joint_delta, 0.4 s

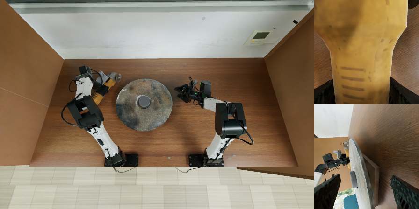R joints 1 113 54 18 -57 53, 422 -100 82, 39 84 -37, -16 -34 -93, 77. L joints 22 129 103 -50 10 51, 461 415 47, 28 -7 -96, -47 -88 -8, 61. Camera 10 31 897, 37 1 -93, 0 -100 -1

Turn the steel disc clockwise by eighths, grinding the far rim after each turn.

R500500500500500500501 L545374331594438359459
